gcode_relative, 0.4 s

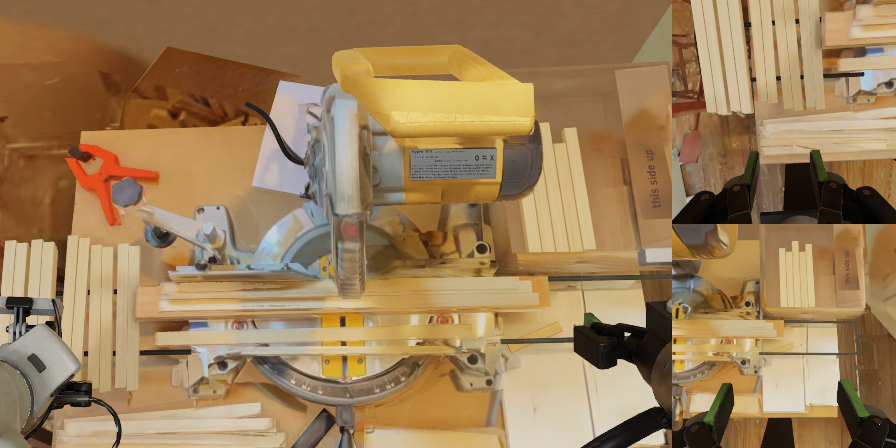R 347 -362 397, 49 -1 -87, 0 -100 1, 90. L 334 311 236, 19 2 -98, -6 -100 -3, 50. Camera 182 -33 1290, 31 -2 -95, -6 -100 0

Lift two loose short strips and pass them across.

T1 G91 G1 X0.0 Y0.0 Z0.0 A0.0 B0.0 C0.0 S90.8
T2 G91 G1 X-1.0 Y-5.6 Z-70.5 A0.6 B4.2 C2.3 S50.3
